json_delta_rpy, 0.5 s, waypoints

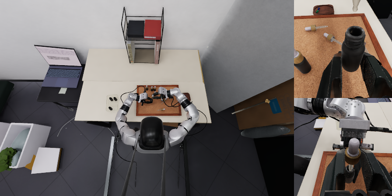R 305 -10 207, -5 93 -36, 100 5 0, 19. L 303 2 104, -6 -92 -38, -100 6 1, 22. Camera -28 23 1045, 36 2 -93, 1 -100 -1

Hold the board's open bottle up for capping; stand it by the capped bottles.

{"right": {"position": {"x": -0.3, "y": 1.6, "z": 3.7}, "rotation": {"roll": 0.7, "pitch": -0.2, "yaw": 0.2}, "grip": 0.00}, "left": {"position": {"x": 0.8, "y": -2.8, "z": 3.2}, "rotation": {"roll": -0.2, "pitch": -0.3, "yaw": -0.4}, "grip": 0.00}}
